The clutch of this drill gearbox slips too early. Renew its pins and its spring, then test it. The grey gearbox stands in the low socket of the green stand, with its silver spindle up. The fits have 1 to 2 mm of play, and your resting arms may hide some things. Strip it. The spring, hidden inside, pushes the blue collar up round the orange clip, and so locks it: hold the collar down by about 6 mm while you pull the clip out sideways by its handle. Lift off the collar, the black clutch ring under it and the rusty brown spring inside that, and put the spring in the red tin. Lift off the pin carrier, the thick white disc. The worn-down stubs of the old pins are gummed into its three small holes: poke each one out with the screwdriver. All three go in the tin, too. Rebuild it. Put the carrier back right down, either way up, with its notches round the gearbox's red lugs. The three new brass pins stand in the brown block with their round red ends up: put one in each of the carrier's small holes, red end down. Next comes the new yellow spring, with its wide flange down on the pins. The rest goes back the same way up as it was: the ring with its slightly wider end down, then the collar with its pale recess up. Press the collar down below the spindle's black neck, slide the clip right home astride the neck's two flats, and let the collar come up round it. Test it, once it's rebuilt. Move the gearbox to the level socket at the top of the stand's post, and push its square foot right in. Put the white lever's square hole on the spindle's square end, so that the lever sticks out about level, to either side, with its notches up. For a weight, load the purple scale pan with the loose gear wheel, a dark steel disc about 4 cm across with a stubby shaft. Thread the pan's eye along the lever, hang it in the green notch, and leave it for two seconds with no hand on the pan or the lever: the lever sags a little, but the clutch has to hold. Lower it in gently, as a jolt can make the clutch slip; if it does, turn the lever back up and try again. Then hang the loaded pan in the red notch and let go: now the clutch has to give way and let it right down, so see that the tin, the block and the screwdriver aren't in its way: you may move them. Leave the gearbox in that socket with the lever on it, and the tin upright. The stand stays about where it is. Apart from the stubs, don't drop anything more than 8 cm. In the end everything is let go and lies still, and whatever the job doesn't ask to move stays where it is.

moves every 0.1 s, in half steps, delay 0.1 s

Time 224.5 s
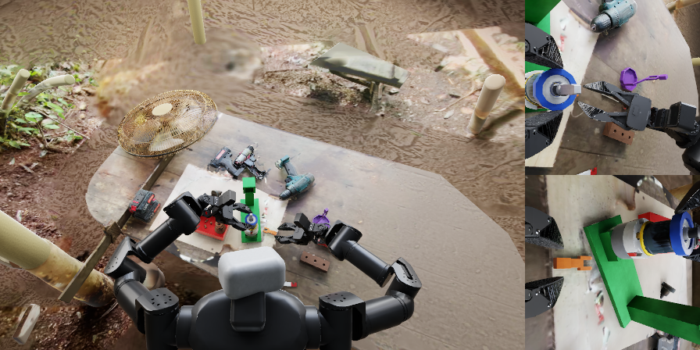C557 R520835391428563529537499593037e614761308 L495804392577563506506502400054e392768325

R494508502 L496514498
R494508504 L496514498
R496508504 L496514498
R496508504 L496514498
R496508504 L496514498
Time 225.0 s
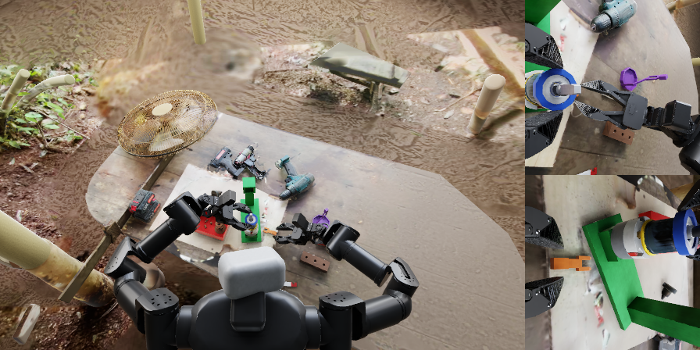C557 R518836392428563529537499593037e613762309 L495804392577563506506502400054e392768325

R494508504 L496514498
R496508504 L496514498
R494506502 L496514498
R496506502 L496514498
R498504502500500500464 L496514498
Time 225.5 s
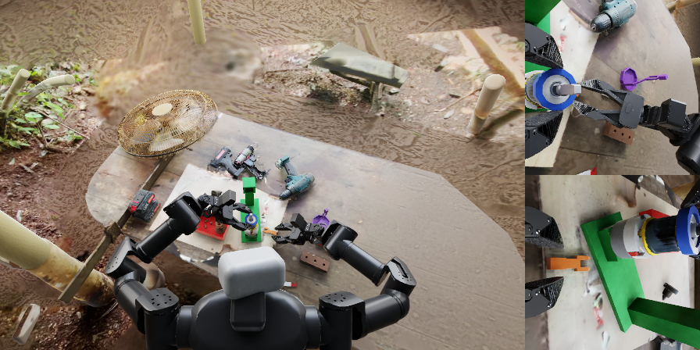C557 R517838392428563529537499593037e612763310 L495804392577563506506502400054e392768325

R502502502500500500464 L496514498
R502502502500500500474 L496514498
R502502500500500500486 L496514498
R502500500500500500486 L496514498
R502500500500500500486 L496514498
L496514498
L496514498
L496514498
L496514498
L496514498
L496514498
L496514498
L496514498
R500486500 L496514498
R500472500 L496514498
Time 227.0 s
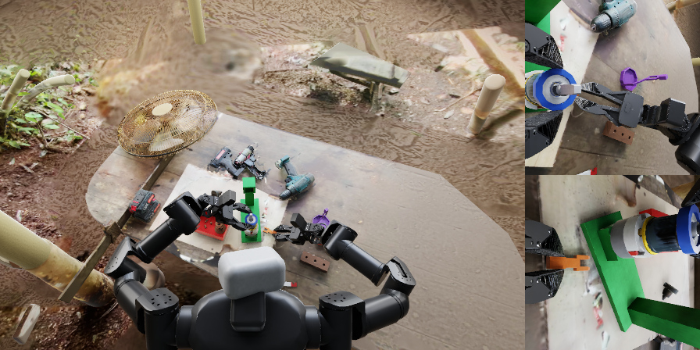C557 R517838392428563529537500593015e612763310 L495804392577563506506502400054e392768325

R498458502 L496514498
R496454506 L496514498
R496446504502492500490 L496514498
R498434504502482500490 L496514498
R500410506502474500490 L496514498
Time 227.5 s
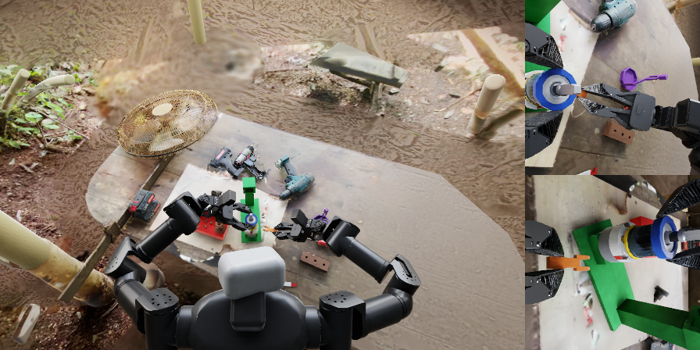C557 R517828391427564525533501594015e614759311 L495804392577563506506502400054e392768325

R500394508502468500490 L496514498
R499386512504466500490 L496514498
R499388514504468498490 L496514498
R469414518504468498490 L496514498
R439438523504466500490 L496514498
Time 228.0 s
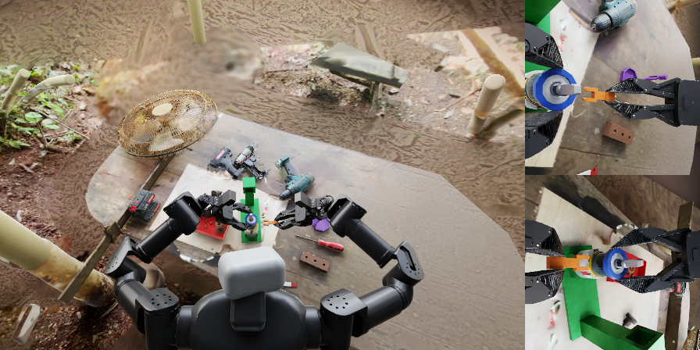C557 R516804391424565502504501600015e613752318 L495804392577563506506502400054e392768325

R453470513500480502490 L496514498
R484488509 L496514498
R502500504 L496514498
L496514498
L496514498
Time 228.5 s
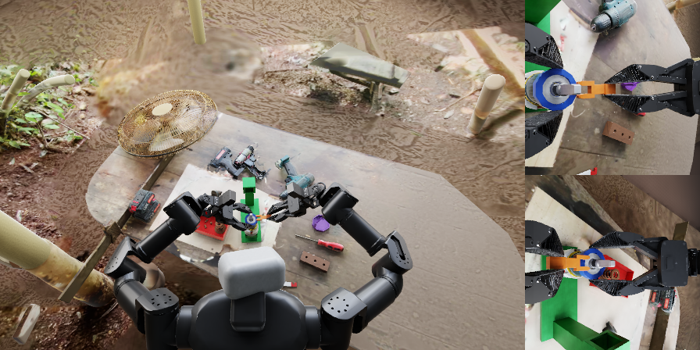C557 R509799393424564494492500600015e606752326 L495804392577563506506502400054e392768325

L496514498
L496514498
L496514498
R496500500 L496514498
R492502500 L496514498
R490504501 L496514498
R492504498 L496514498
R492506500 L496514498
R492506498 L496514498
R490506499 L496514498
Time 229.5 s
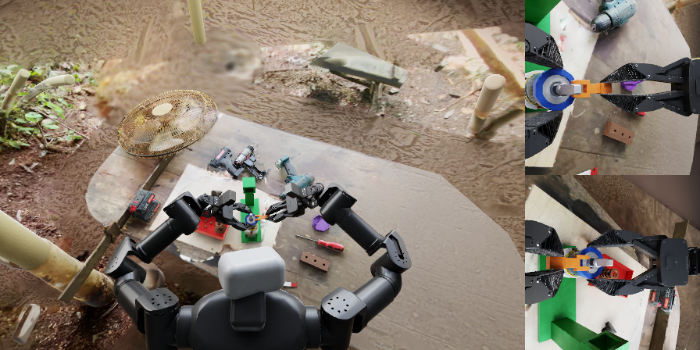C557 R507799393423564494492500600015e606753327 L495804392577563506506502400054e392768325

R494504498 L496514498
R492502498 L496514498
R492502498 L496514498
R490500499 L496514498
R490500499 L496514498
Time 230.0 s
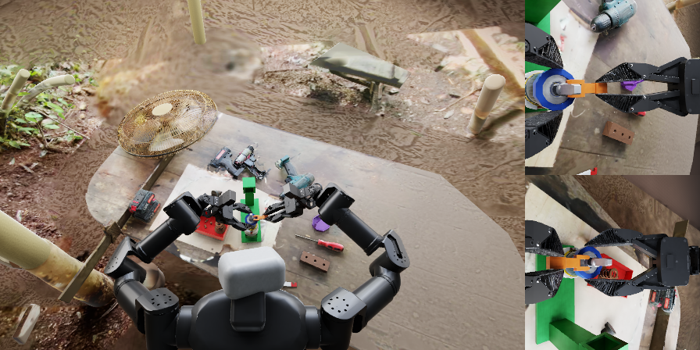C557 R506800393423564494492501600015e605753328 L495804392577563506506502400054e392768325

R488500499 L496514498
R488500497 L496514498
R488498497 L496514498
R488500499 L496514498
R488500499 L496514498
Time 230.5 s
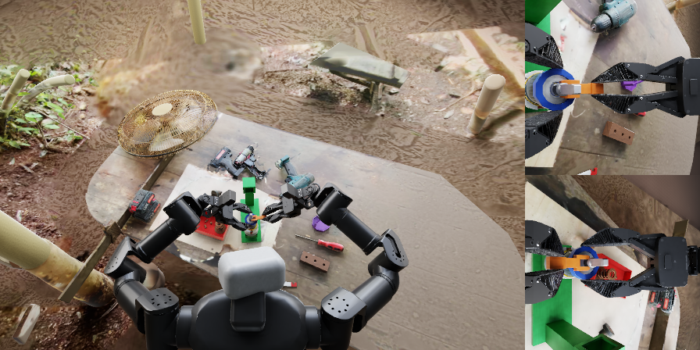C557 R504800393423564494492501600015e604754328 L495804392577563506506502400054e392768325

R490500497 L496514498
R490500497 L496514498
R488500497 L496514498
R488500497 L496514498
R488500497 L496514498
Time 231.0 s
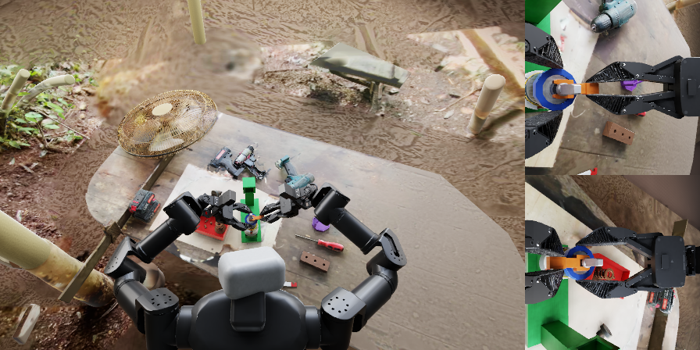C557 R501800393423564494492500600015e603754329 L495804392577563506506502400054e392768324

R492500498 L496514498
R494500498 L496514498
R494500498 L496514498
R496500496 L496514498
R500500500 L498514498
L498514498
L496514498
L496514498
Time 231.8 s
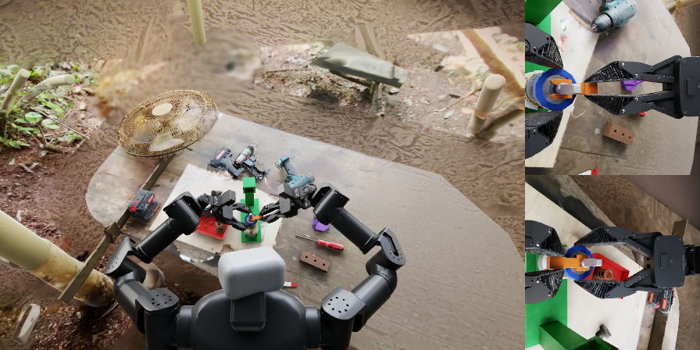C557 R501800393424564494492501600015e603754330 L495804392577563506507502400054e392768325

L496514498
L498500498
L500488500
L500490500
hold
hold
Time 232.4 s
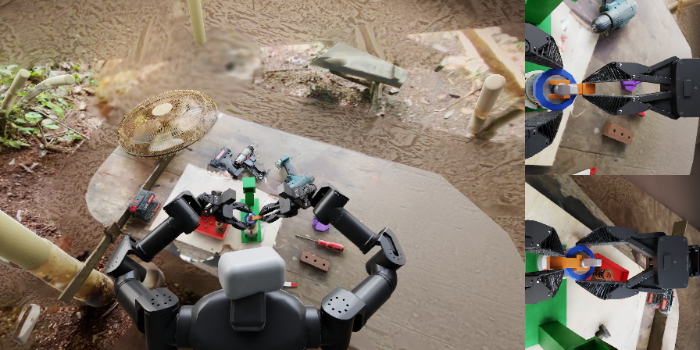C557 R501800393423564494492500600016e603754330 L494803392576564506507501400054e392767325

hold
R500500500500502500521 L500500500498498500527
R500500500500502500521 L500500500498498500527
R500500498500500500518 L500502500500500500524
R500498498500500500507 L502500500500500500511
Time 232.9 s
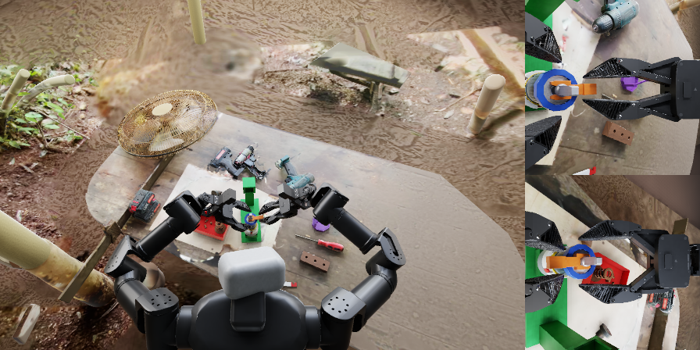C557 R501800393424564494493500600031e603754330 L494803392576564506508500400073e392767325

hold
hold
hold
hold
R516470501 L488470499
R532444502 L474442497
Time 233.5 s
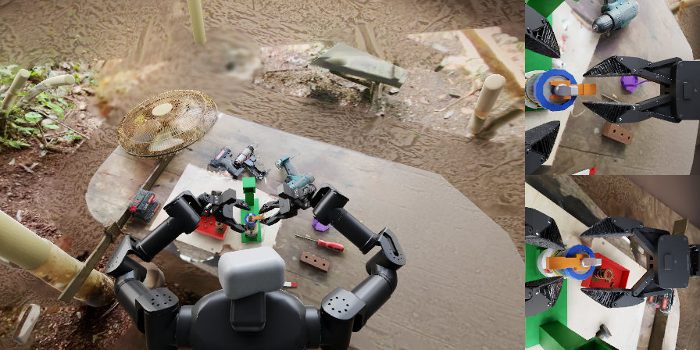C557 R501800392424564494493501600035e603754329 L494803392576565505508499400080e392767325

R539426510502500500540 L462422504502500500505
R538426508502500500540 L462424504502500500505
R520458505502502500539 L470444504
R504490502502506500521 L474464503
R494508496500506500510 L476476499
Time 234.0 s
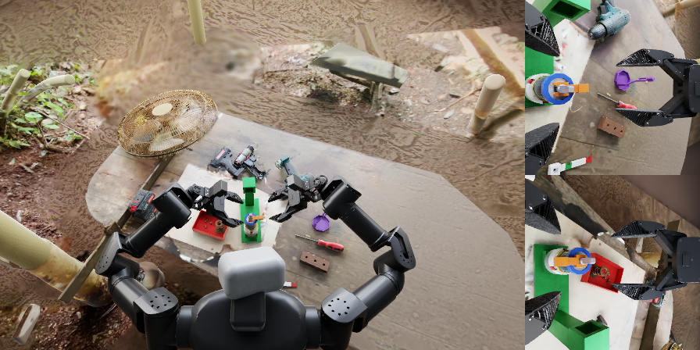C557 R508786394424564496494500600077e607748328 L487788392576564505507500400084e388760326

R496508496500506502500 L476476499
R496508498500506502500 L478476499
R498510498498506500500 L478476501
R498506498 L480480501
R496508498500506500500 L480478501
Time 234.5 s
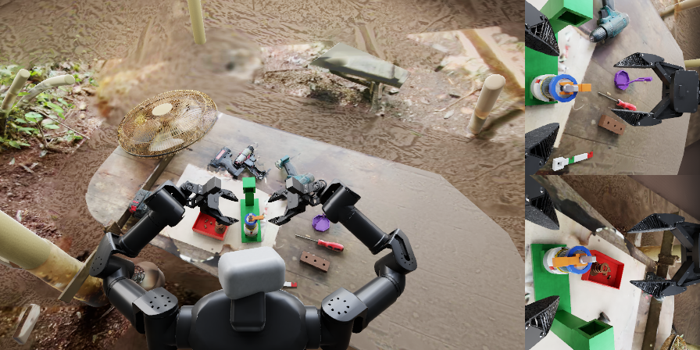C557 R507789393423564500500500600083e608749326 L482783391576564505507500400084e385757325

R494510498502510502500 L478478499
R494514494500510502500 L476474501
R496514496500510500500 L476476499
R494514496500510500500 L478476499
R494512496500510502500 L478476499
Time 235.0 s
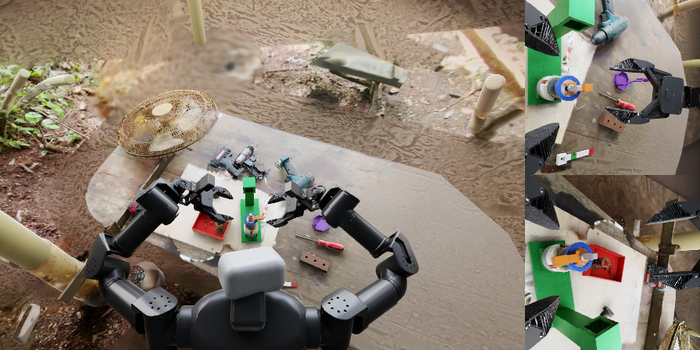C557 R506791394423564507509499600083e609750324 L477777391576564505507500400084e382754323

R496512496500508502500 L480478501
R496512496500508500500 L480478501
R494512496500510500500 L478478499
R492512496500510500500 L476476501
R494514496500510500500 L476476501
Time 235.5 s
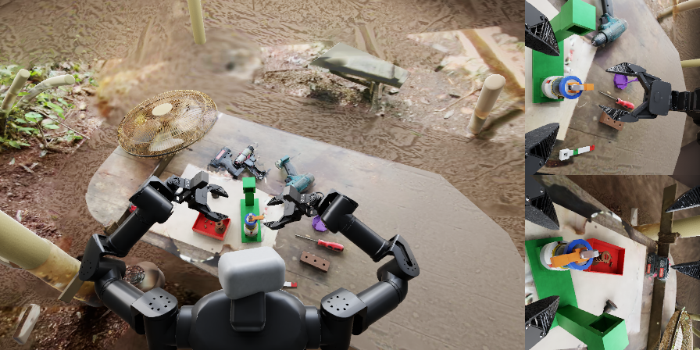C557 R505794393424563514518499598083e610752322 L473772390576564505507500400084e380752322

R494512496500510502500 L476476501
R494514496500510502500 L474476501
R496512496500508500500 L478478501
R492518496500512500500 L488486503
R490522499500520502500 L494494502
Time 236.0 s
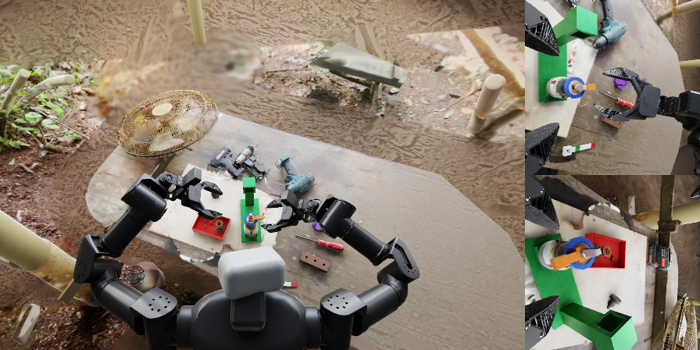C557 R503798393425562522527498596083e610754320 L468767390576564505507500400084e378749321

R485528491498520502500 L496498502
R487520491500512502500
R488518493500512502500
R488522497500518502500
R486528493500520502500
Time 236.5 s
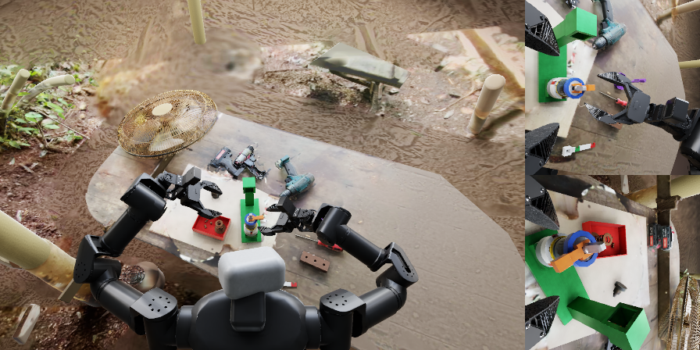C557 R501803393429561535543498590083e610759318 L468767390576564506507500400084e378749321

R488520493500514502500
R487520491498514502500
R488522497500518502500
R483528491500520502500
R486518493500514502500
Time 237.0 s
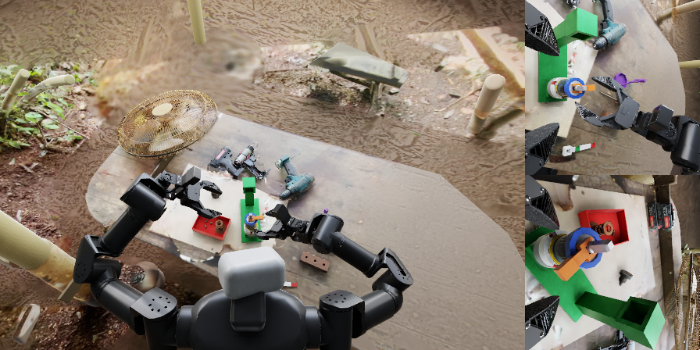C557 R499809393436561547558498582083e608765315 L468767390576564505507500400084e378748321

R485518491498512504500
R488520499500518504500
R486524493500518502500
R485520491500514502500
R485520491498512502500
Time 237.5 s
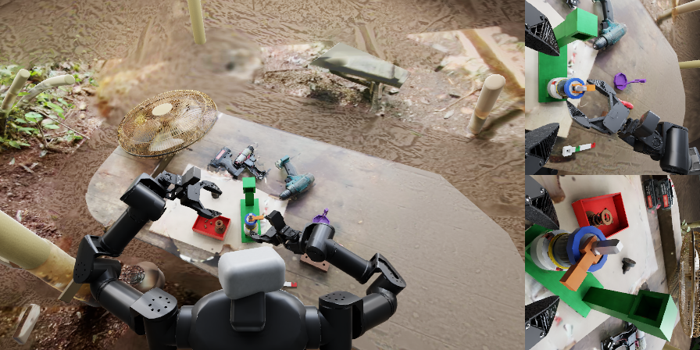C557 R497814393443559557570498572083e605771313 L468767390576564506507500400084e378748321

R488520493498512502500
R488518493500510502500
R492518492500510502500
R492516494498510502500
R490512495498508502500
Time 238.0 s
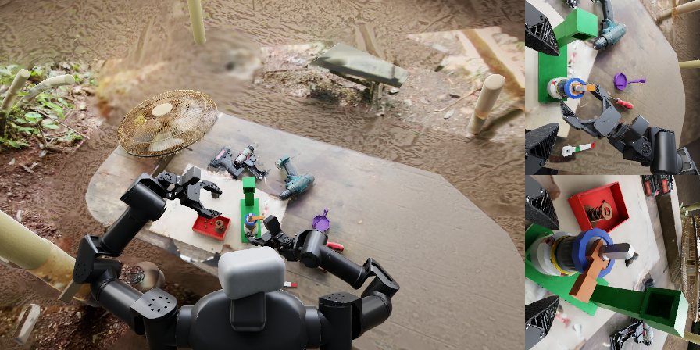C557 R495818392449558563577499564083e601777311 L468767390576564506507500400084e378748321

R492510496500506502500
R494512496500506500500
R496512496500506500500
R494512496500506500500
R496512498498506500500
